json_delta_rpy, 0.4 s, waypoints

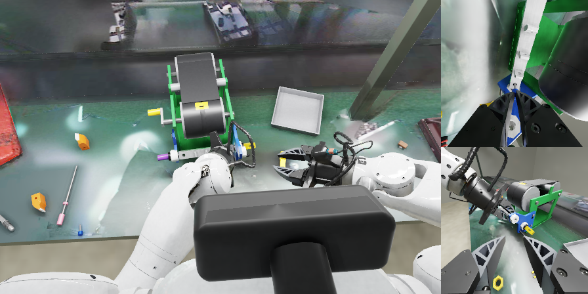R 361 -131 169, 44 78 -44, 87 -49 0, 35. L 433 -1 119, 65 -28 -70, 76 27 59, 11. Camera 11 48 872, 50 -3 -87, -5 -100 0

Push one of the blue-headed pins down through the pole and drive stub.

{"right": {"position": {"x": -0.2, "y": 0.0, "z": -0.1}, "grip": 0.40}, "left": {"position": {"x": 4.5, "y": 1.4, "z": -5.9}, "rotation": {"roll": 0.0, "pitch": 0.1, "yaw": 0.2}, "grip": 0.00}}
